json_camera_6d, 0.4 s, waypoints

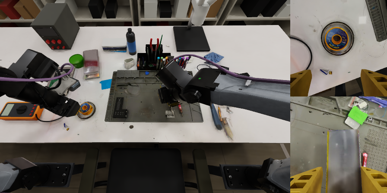R 105 -13 528, -9 0 100, 96 -26 9, 47. L -299 37 464, 8 32 94, 91 37 -20, 63. Camera 542, -1 -46 -89
{"right": {"position": [0.105, -0.013, 0.528], "rotation": [-0.259, -0.965, -0.025, 0.962, -0.261, 0.086], "gripper": 0.047}, "left": {"position": [-0.299, 0.037, 0.464], "rotation": [0.417, -0.870, 0.265, 0.906, 0.373, -0.201], "gripper": 0.063}}

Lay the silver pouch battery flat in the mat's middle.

{"right": {"position": [0.044, -0.017, 0.524], "rotation": [-0.210, -0.974, -0.089, 0.972, -0.217, 0.086], "gripper": 0.036}, "left": {"position": [-0.299, 0.037, 0.464], "rotation": [0.417, -0.869, 0.265, 0.906, 0.373, -0.201], "gripper": 0.063}}
